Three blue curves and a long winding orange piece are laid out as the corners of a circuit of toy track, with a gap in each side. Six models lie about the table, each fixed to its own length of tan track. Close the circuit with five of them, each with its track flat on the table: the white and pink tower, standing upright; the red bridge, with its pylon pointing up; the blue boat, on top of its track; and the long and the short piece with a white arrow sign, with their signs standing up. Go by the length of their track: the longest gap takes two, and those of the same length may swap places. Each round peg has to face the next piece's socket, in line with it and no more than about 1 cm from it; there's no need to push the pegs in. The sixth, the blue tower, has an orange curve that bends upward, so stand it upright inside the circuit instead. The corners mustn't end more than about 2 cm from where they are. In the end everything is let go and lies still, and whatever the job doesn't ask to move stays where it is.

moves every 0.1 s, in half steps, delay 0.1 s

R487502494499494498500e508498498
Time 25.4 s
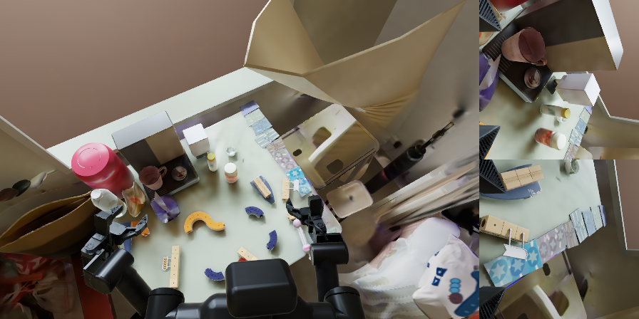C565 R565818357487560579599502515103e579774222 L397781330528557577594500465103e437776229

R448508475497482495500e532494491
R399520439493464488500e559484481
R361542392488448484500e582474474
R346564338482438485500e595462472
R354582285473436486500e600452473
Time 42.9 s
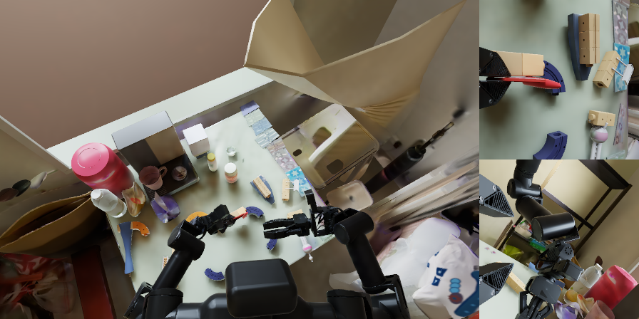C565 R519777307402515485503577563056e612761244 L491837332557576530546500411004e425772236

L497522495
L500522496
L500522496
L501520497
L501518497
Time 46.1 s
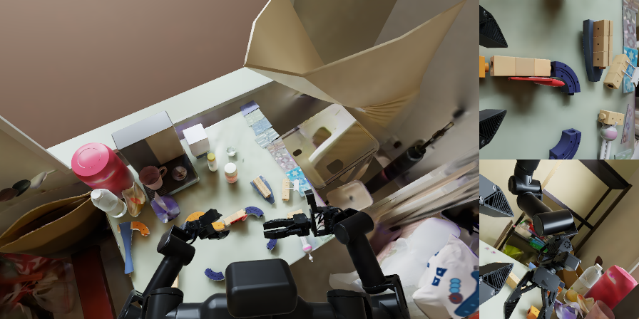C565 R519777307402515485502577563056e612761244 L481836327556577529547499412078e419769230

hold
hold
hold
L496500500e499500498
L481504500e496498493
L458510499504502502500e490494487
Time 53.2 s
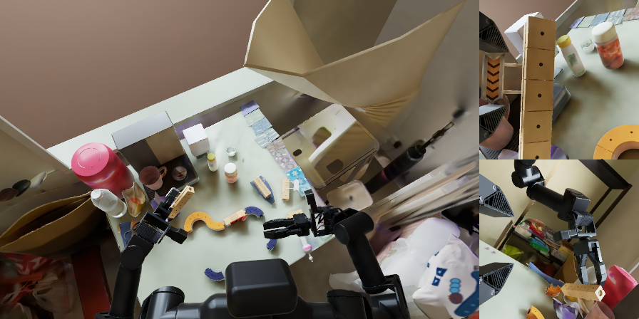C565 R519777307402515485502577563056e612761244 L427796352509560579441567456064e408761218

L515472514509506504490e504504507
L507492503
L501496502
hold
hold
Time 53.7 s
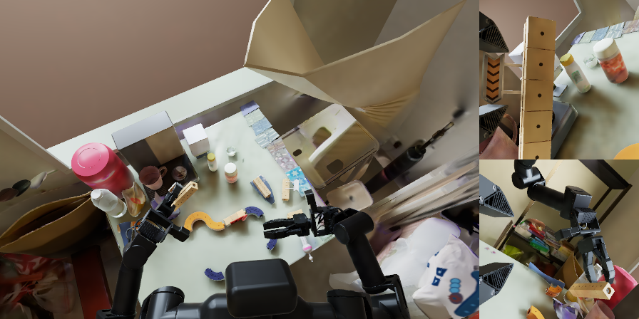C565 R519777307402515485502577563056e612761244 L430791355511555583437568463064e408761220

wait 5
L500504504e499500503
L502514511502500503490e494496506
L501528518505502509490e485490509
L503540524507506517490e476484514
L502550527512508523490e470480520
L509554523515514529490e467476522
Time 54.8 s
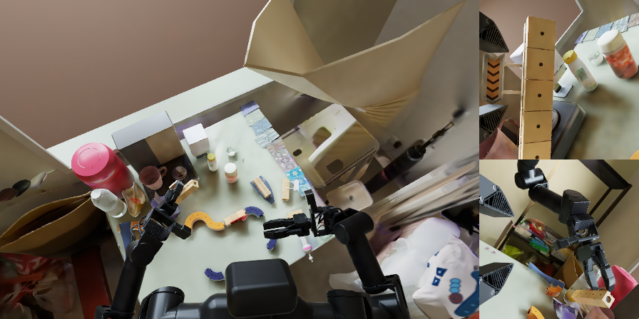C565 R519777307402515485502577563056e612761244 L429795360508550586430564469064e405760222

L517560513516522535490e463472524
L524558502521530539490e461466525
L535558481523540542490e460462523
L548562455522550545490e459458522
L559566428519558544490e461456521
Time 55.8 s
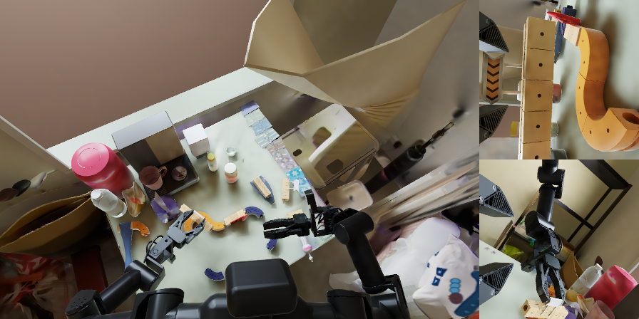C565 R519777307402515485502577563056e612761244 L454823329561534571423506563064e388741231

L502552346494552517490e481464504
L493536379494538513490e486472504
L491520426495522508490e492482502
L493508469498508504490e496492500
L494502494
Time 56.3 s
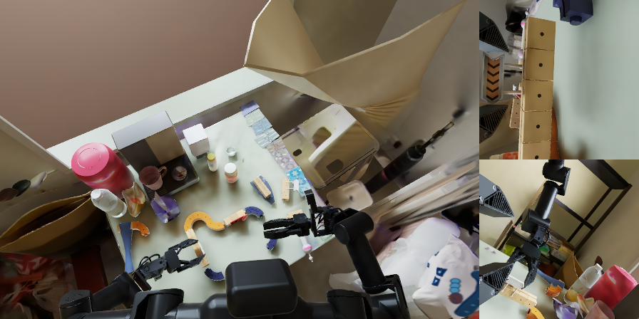C565 R519777307402515485502577563056e612761244 L456833299578544544450502587064e385735232

L496502498
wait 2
L498508497
L500516496
L502522496
L502522496
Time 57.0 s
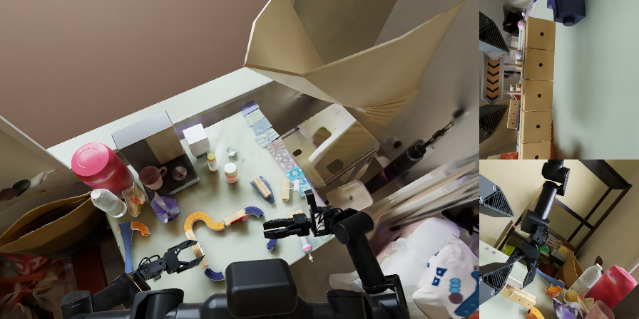C565 R519777307402515485502577563056e612761244 L455835299578544544450501587064e385736232

L502520499
L503518501
L503516501
L503516501
L502518499
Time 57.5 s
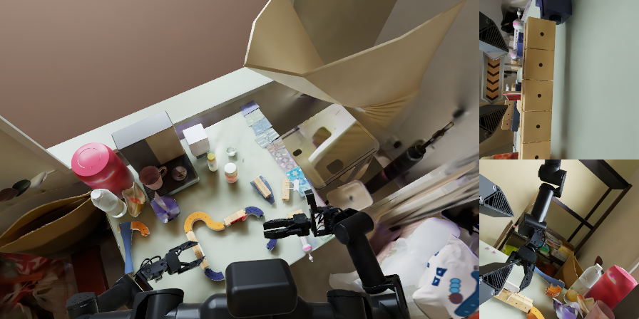C565 R519777307402515485502577563056e612761244 L455840299578544544450501587064e388740231

L502518499
L503518501
L503516501
L503512501
L502510499
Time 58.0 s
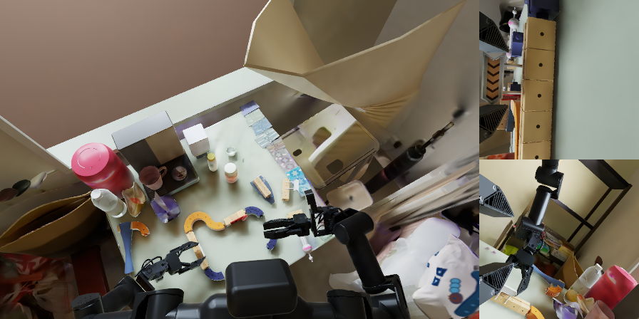C565 R519777307402515485502577563056e612761244 L455844299578544544450501587064e390744231

L503506501
L504502500
L502502499499500498523
L501502497497500499523
L502502499500500500520
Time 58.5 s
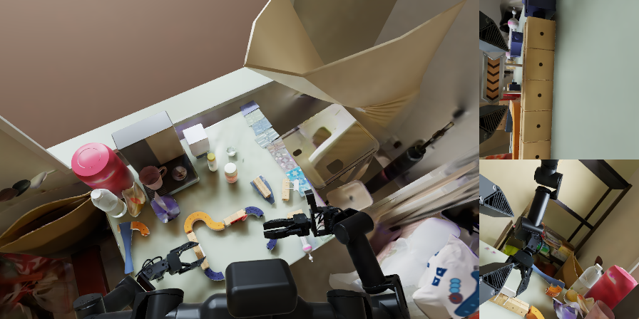C565 R519777307402515485502577563056e612761244 L455845299578544544450502587071e391746231

L502500499500500500508
hold
hold
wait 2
L490496494
L479490489
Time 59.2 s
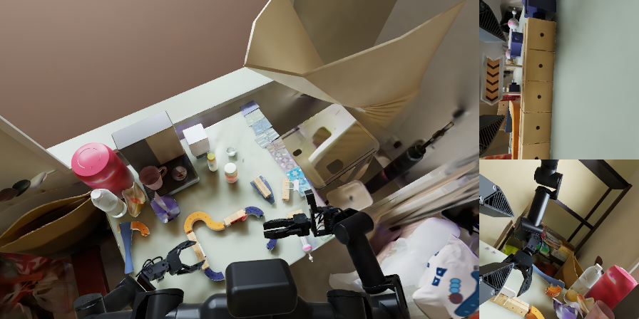C565 R519777307402515485502577563056e612761244 L455845299578544544450502587086e391745231

L477490485
L470472481
L461454474
L463438478
L475428482
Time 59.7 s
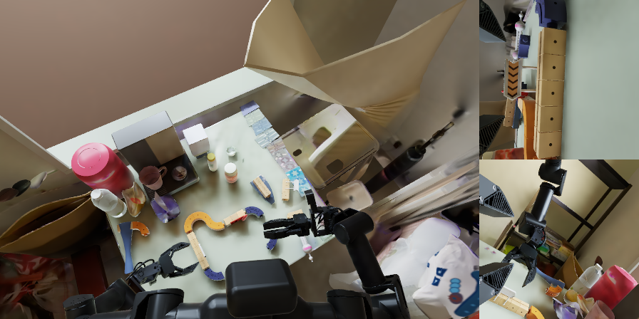C565 R519777307402515485502577563056e612761244 L449837295578544544450502586086e386737231

L486438488
L487456489
L493478492
L497494495
hold
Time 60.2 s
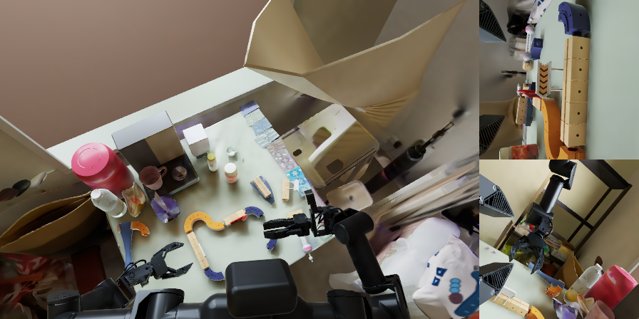C565 R519777307402515485502577563056e612761244 L445825293578544544450502587086e381724233

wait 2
R499504503e499500503
R496516514500504496500e497502502
R494530529502512492500e492506502
R492542545505516488500e487510501
R492554553505520485500e480514502
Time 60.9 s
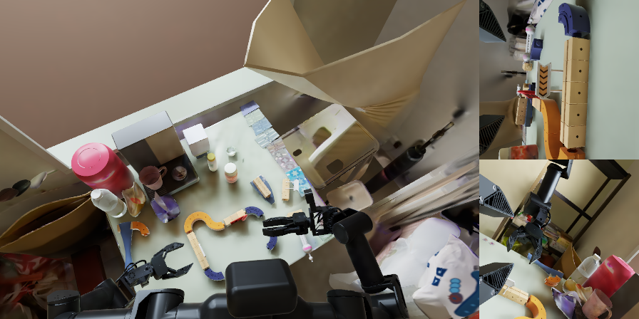C565 R519781312402520491510576564056e611761244 L445825293578544544450502587086e381724232

R493562567507526480500e477516500
R497572574506530478500e475518501
R501578581507532477500e470518501
R508584584505534474500e467520503
R515584584504536472500e465520504
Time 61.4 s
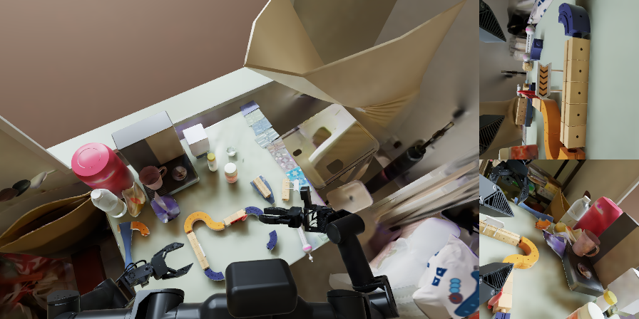C565 R520801331410540519543567561056e605766244 L445825293578544544450502587086e381724232

R524584583504538472500e463520504
R531584579503538470500e463518504
R537582574502538468500e461518505
R541574566502538468500e459518506
R545568557502538468500e460516503
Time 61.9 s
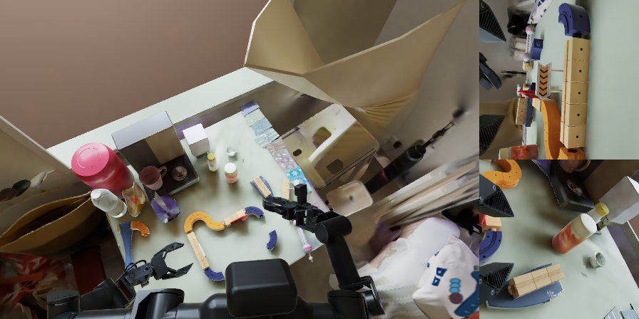C565 R531826354443564551582543538056e595771245 L445825293578544544450502587086e381724232

R548562546501536469500e460514503
R548554534499534470500e461512505
R549546527500532472500e463510504
R544538520501530474500e465510504
R539530512499526475500e467508503
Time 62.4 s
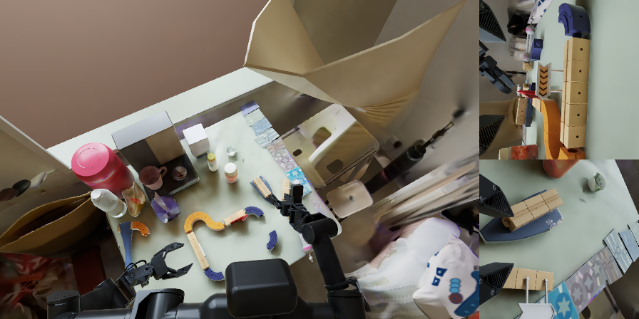C565 R546840363482575564598517508056e586774245 L445825293578544544450502587086e381724232

R534522506499522479500e470506504
R528514504500520484500e476504503
R522512498498516485500e481504504
R513508499498510489500e486502504
R505502501500506496500e490502503
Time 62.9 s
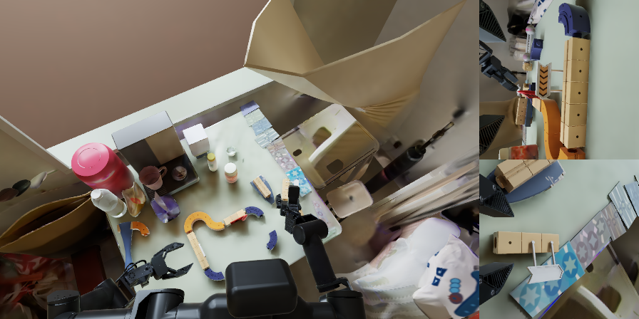C565 R554844363505577564600501491056e580775246 L445825293578544544450502587086e381724232

Re496500500
hold
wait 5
R503516512500500500505
R504532526500500500505
R502540531
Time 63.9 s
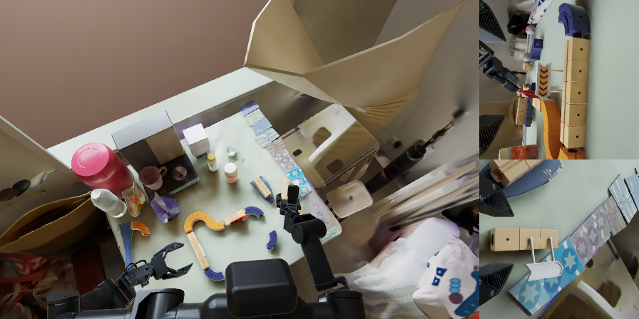C565 R555847365506577564599500490059e579775248 L445825293578544544450502587086e381724232

R501542537e508488549
R501536532e512486548
R509530527
R504520519
R502514511
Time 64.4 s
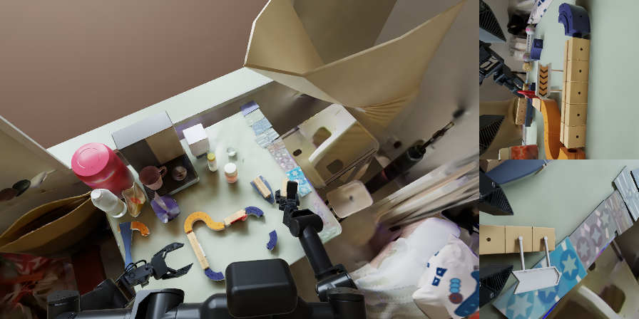C565 R556856373506577564599501490061e579773257 L445825293578544544450502587086e381724232

R497504507500498500460
R497502502500498500460e510496508
R498500501500500500460e510496506
R506500499501500497466
R503500498500500500467
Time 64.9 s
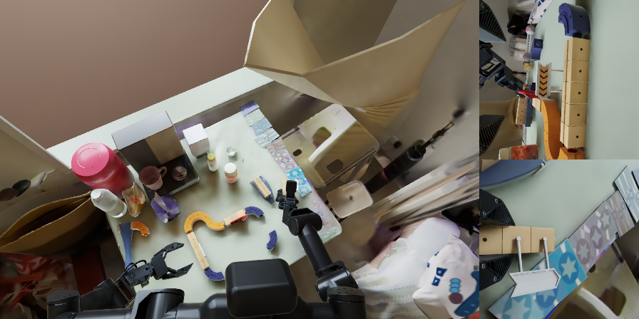C565 R555857374506577564600501490033e579772260 L445825293578544544450502587086e381724232

R502502499500500500467
R502502499500500500467
R502490499
R502480499
R501454502
R500436500
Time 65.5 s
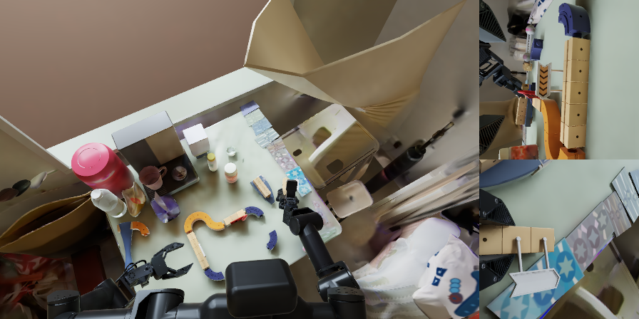C565 R555854374506577564600500490033e581772259 L445825293578544544450502587086e381724232

R500434504e532492499
R501444502e533490504
R504470502
R499486505
hold
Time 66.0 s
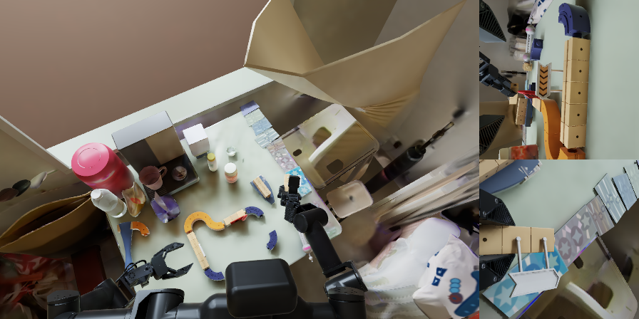C565 R556842374506577564599501490033e586771259 L445825293578544544450502587086e381724232

hold
R499496503501498497490e502498503
R505490509505494488490e508496505
R512480516510488478490e514492508
R517470520514482469490e522488510
R519460524519478461490e530484512
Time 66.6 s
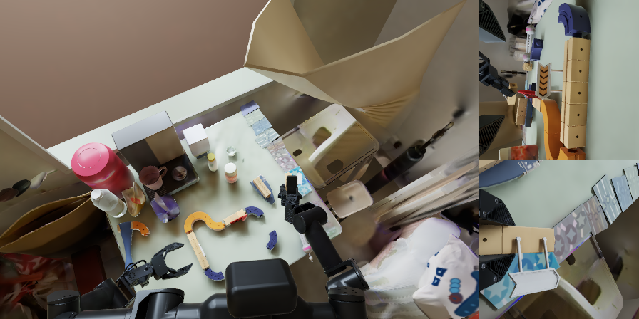C565 R558839376511573568599489496033e588769260 L445825293578544544450502587086e381724232

R518450527524472453490e537480515
R515442526526468445490e542476517
R508436521528466441490e545472517
R498434513530462440490e550468514
R491438501530458440490e554464510
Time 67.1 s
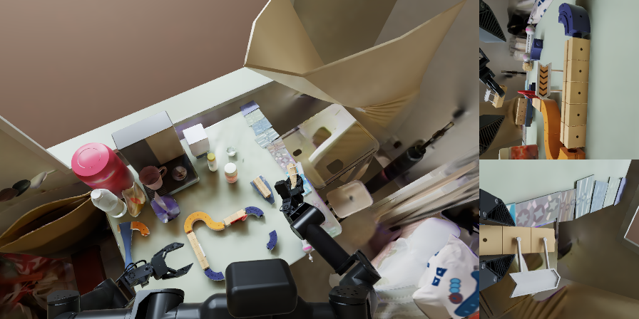C565 R563825382519547586582444512033e598764263 L445825293578544544450502587086e381724232

R485444486531454442490e558460508
R477452469529454443490e559456505
R475466450527454444490e557454501
R472476433525452448490e556452497
R477492418521452453490e555450491
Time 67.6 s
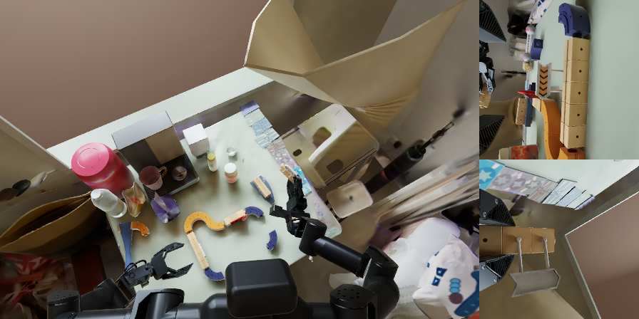C565 R557810374492512599530406514033e614752264 L445825293578544544450502587086e381724232

R482500406518456459490e553450487
R488510398512458465490e548452483
R492514393508460470490e544452481
R500516393505466474490e540456481
R503516398504470479490e533460481
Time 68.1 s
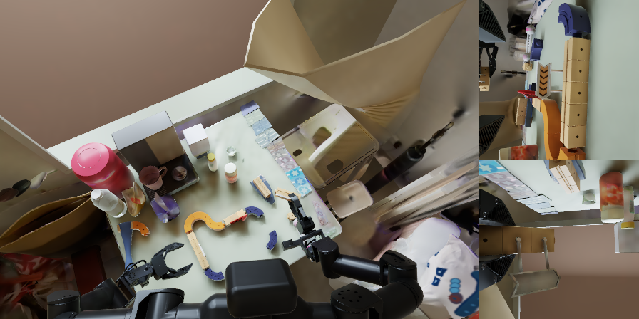C565 R553811351461508592497400507033e625742260 L445825293578544544450502587086e381724232

R504514409502474485490e527466482
R506510424502480487490e521472485
R504506444499486491490e514480489
R504504467500492496490e509488492
R503502489e503496498
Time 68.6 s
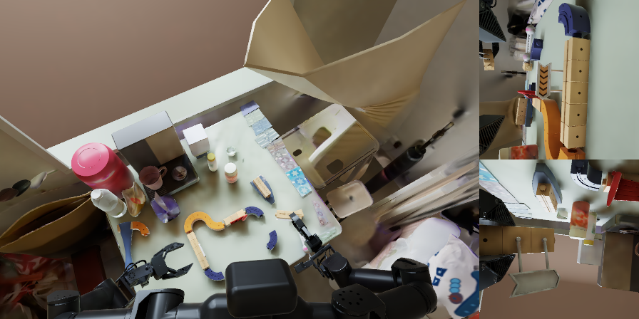C565 R554813332446511583485401503033e631734257 L445825293578544544450502587086e381724232

hold
hold
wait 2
L504500502e500502500
L517504513e504508502
L537508527499500498500e506520506
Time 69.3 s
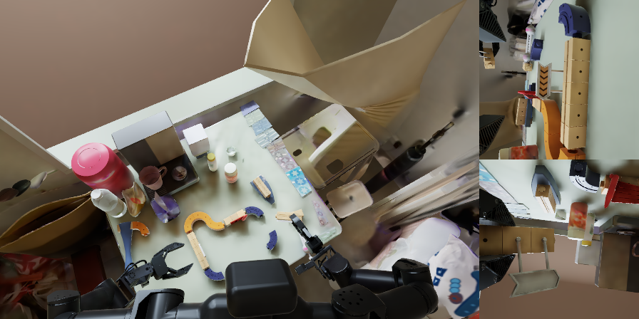C565 R554813331445511583484401503033e631734256 L446826293578545544450502587086e381725233

L563504544e511532510
L586500558501500495500e514540515
L604492569502504492500e518548527
L622482576502508492500e522550538
L638466583505512492500e527550549
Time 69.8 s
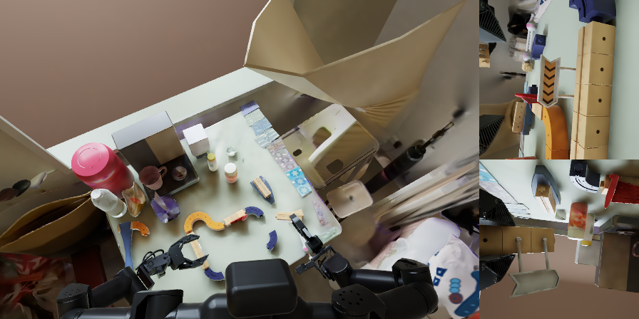C565 R554813331445511583484401503033e631734256 L464828304580544541452505587086e384732237

L653450581507518496500e531546563
L659438576508522498500e535540575
L658424567512526500500e538532587
L652418552515528505500e540520595
L640414540515530510500e542506598
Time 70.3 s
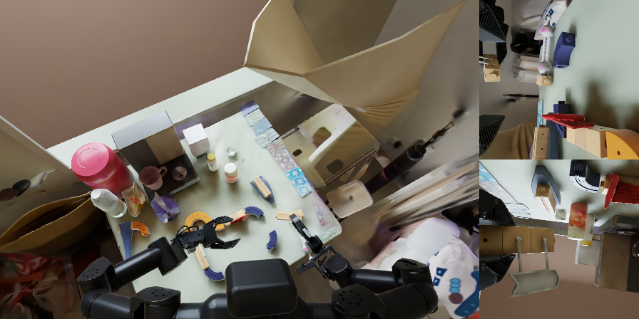C565 R554813331445511583484401503033e631734256 L500818319585544528468502595086e392742253

L624414529517532513500e543494600
L605420517519530517500e543482596
L586430507520528518500e541472589
L568438504520526518500e538466580
L549450504520522518500e534464568
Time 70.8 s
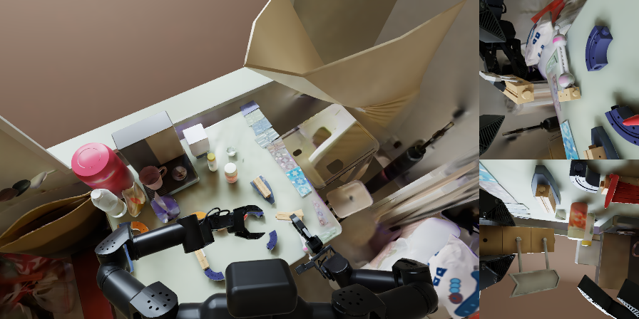C565 R554813331445511583484401503033e631734256 L526803322583555513493487599086e401739275

L533462501517518518500e528466555
L521472499513512513500e521472539
L513480502509508507500e512482523
L505492501504504502500e506492510
hold
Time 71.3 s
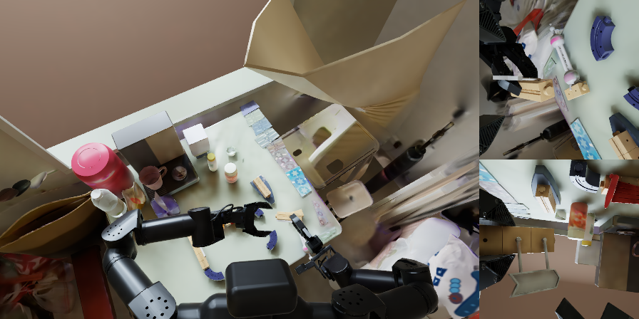C565 R554813331445511583484401503033e631734256 L532796323577562511506476597086e407733286

hold
hold
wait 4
L510506501500500500460
L517514501501500502460
L519516500503500501460
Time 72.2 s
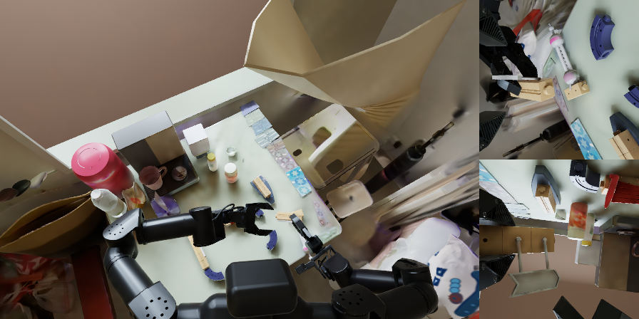C565 R554813331445511583484401503033e631734256 L533796323577563511507475597068e408733287

L518514499502500499473
L515514498499500498485
L515512498500500500493
L512510497
L512510497
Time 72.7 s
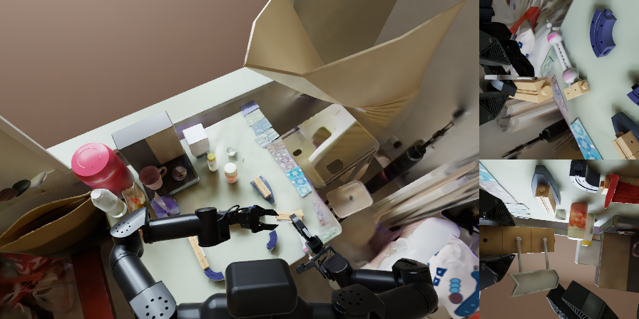C565 R554813331445511583484401503033e631734256 L537800323577563512507474596033e412736288

L510510501
L509508499
L509506499
L509508499
L509508499
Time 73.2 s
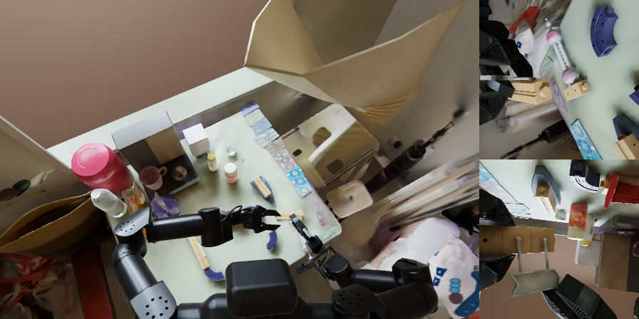C565 R554813331445511583484401503033e631734256 L539802324577563512507474596033e414737289

L509508499
L509506499
L509506499
L509506499
L509508499
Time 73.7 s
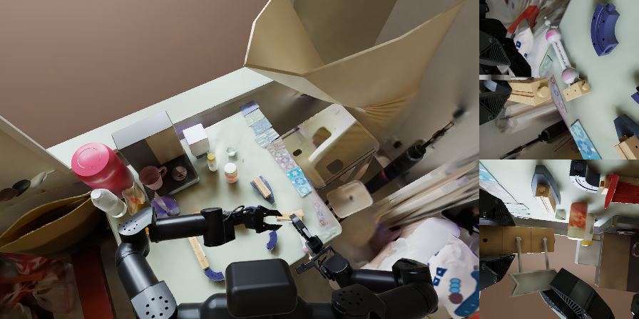C565 R554813331445511583484401503033e631734256 L541803324577563512507474596033e416738290

L509506499
L509506499
L506504499499500498467
L503502498499500498467
L501502497500500500478
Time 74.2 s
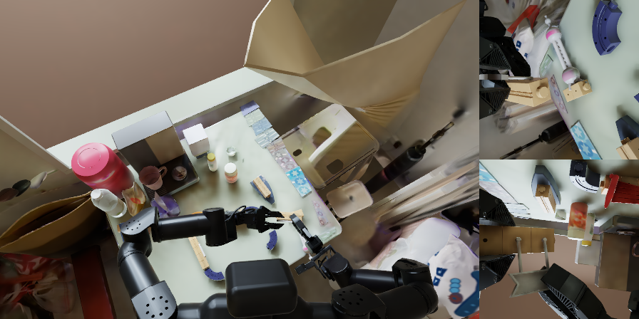C565 R554813331445511583484401503033e631734256 L543804324577563511507475596014e417739290

L500500500500500500495
L500500500500500500494
L500500500500500500494
R499500498500500500525
R499500498500500500525
R500500500500500500522
R500500500500500500509
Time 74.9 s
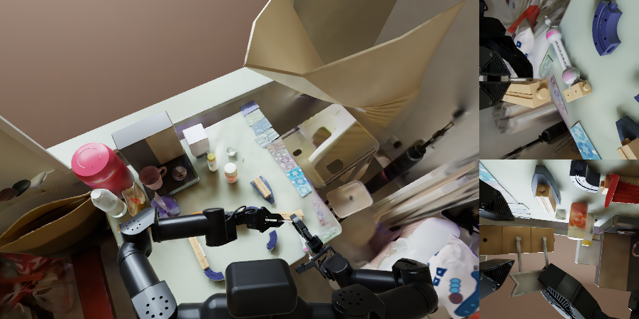C565 R554813331445511583484401503054e631734256 L543804324577563511507475596006e417739290

hold
hold
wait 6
R530498457e515484477
R583488377e537450436
R599490353e541438427
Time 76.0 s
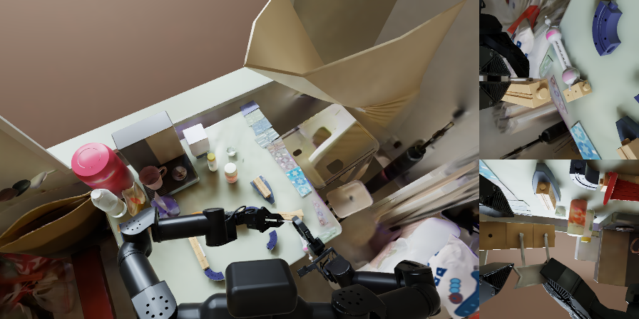C565 R560810321444508583485401500056e633731253 L543804324577563511507475596006e417739290

R557502415493502497500e520464460
R513500478
hold
hold
hold
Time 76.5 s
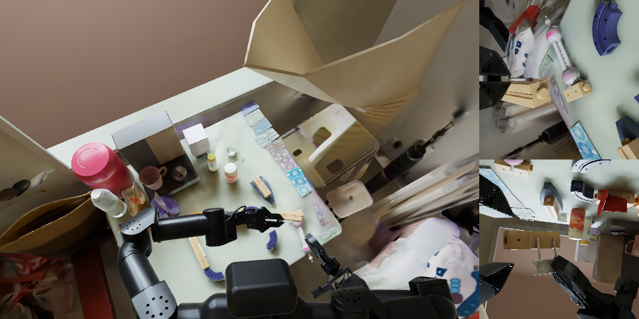C565 R567810310445511583484401503056e637725246 L543804324577563511507475596006e417739289

L496506498e497504495
L486524488499492498494e487514482
L468546473497484499494e473526462
L446570453496478500494e461536442
L431582434494472501494e450538423
L417590412492468502494e446536409
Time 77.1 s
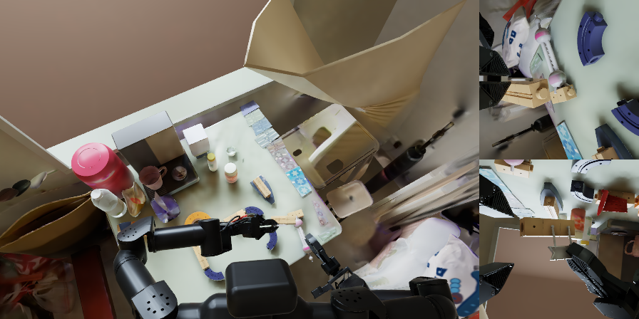C565 R568810310445511583484401503056e637725246 L535814319575562522494474596006e412744281

L406588393491466505494e442528397
L395580378491466508494e441516393
L391564371492466510494e443504392
L393550370491468512494e449492398
L398534372492472514494e455482408
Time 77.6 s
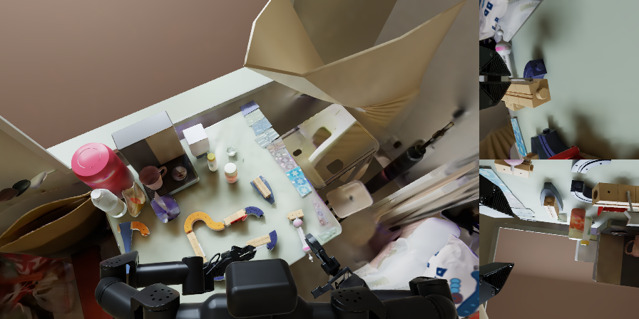C565 R568810310445511583484401503056e637725246 L508832292560568543463475589006e397748256

L408518385494476513494e460474421
L423508401493480511494e468472438
L440502426494486510494e475474454
L464498454497492507494e485482471
L485498479e493490488
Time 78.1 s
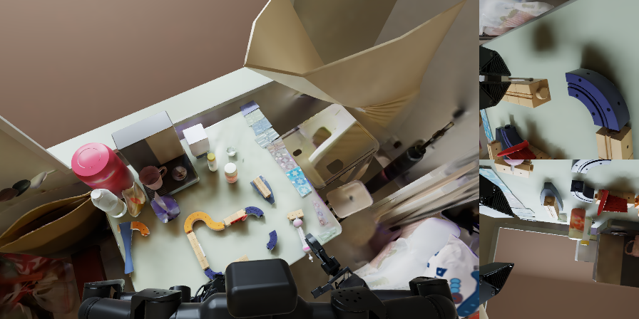C565 R568810310445511583484401503056e637725246 L491834272546574549451474583006e390744241

L495498496
hold
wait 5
L501508502
L501516502
L502522499
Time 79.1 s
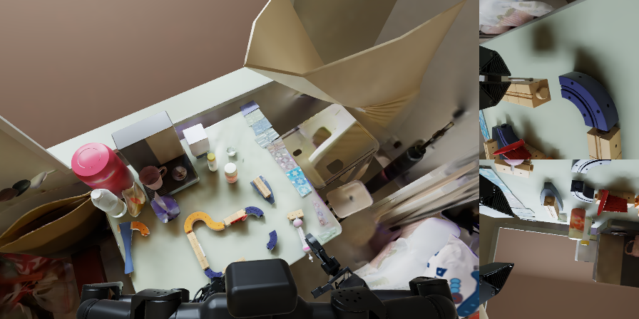C565 R568810310445511583484401503056e637725246 L490835272545574550451473583006e390743240

L503522498
L502520496
L505518497
L504518495
L501518495
